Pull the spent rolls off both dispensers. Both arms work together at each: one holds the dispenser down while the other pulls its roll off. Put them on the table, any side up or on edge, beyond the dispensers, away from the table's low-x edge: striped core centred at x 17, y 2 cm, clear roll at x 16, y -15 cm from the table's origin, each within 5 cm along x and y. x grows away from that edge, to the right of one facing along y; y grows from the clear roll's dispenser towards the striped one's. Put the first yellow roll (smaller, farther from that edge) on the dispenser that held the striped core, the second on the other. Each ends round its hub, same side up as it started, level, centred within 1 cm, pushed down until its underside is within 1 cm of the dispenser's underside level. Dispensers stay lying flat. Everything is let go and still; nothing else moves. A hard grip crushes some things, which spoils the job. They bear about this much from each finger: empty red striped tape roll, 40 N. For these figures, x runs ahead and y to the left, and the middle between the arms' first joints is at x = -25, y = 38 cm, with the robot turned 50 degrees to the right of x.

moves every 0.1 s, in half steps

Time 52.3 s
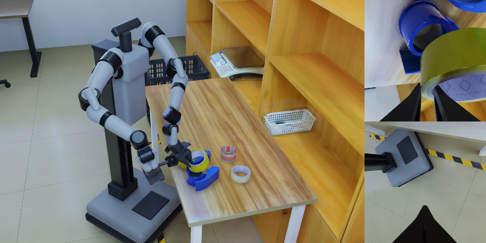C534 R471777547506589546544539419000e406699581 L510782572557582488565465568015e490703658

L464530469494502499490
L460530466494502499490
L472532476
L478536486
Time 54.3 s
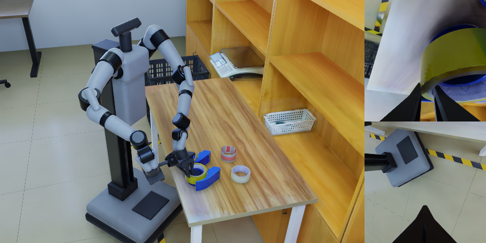C534 R471777547506589546544539419000e406699581 L509796570534589470570497571014e499715667

L491512494496500505490
L495506496
L499502498498500501517
L501500497498500501517
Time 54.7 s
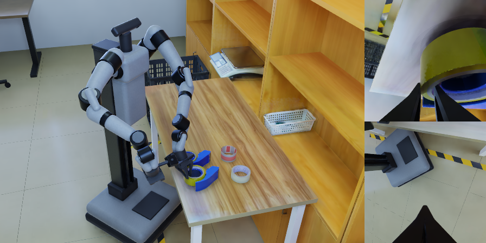C534 R471777547506589546544539419000e406699581 L508797570532589469571499571021e499716667

L504494502498500501540
L509492506500498500540
L517484515500498500540
L520478523498500501523
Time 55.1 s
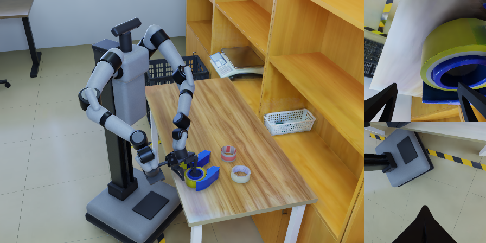C534 R471777547506589546544539419000e406699581 L509795571532589468571500570076e501716669

L530486530499500498510
L539498536
L531512532
L524516525
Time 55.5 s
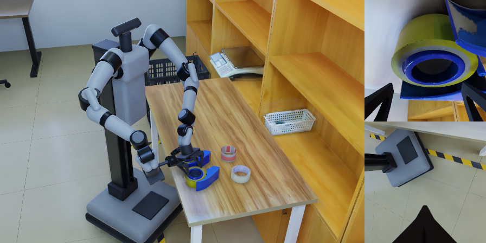C534 R471777547506589546544539419000e406699581 L515795577533589469570498571081e505714674

L508518512
L499520503
L497518499
L498516501
